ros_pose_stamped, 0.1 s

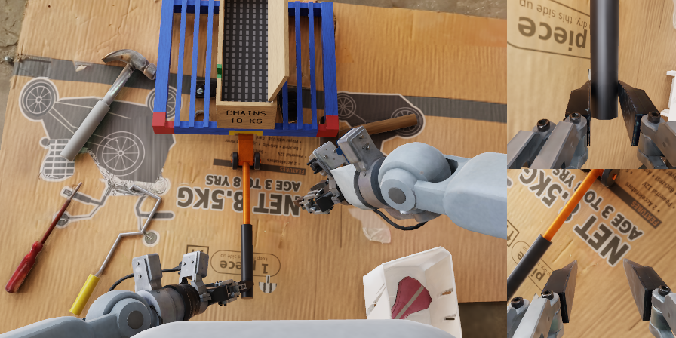R 334 -86 125, 10 43 -90, 62 -73 -29, 42. L 180 27 59, 22 -63 -75, 8 -75 66, 22. Camera 107 12 1219, 25 0 -97, -1 -100 0
right_pose: {position: {x: 0.3336, y: -0.0861, z: 0.1249}, orientation: {x: -0.924, y: -0.309, z: -0.118, w: 0.195}}
right_gripper: {position: 0.0419}
left_pose: {position: {x: 0.1799, y: 0.0270, z: 0.0589}, orientation: {x: 0.931, y: 0.078, z: 0.089, w: 0.345}}
left_gripper: {position: 0.0222}

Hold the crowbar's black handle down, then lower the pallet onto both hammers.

right_pose: {position: {x: 0.3078, y: -0.0682, z: 0.1233}, orientation: {x: -0.942, y: -0.233, z: -0.118, w: 0.212}}
left_pose: {position: {x: 0.1717, y: 0.0394, z: 0.0474}, orientation: {x: 0.936, y: 0.079, z: 0.081, w: 0.332}}
left_gripper: {position: 0.0000}
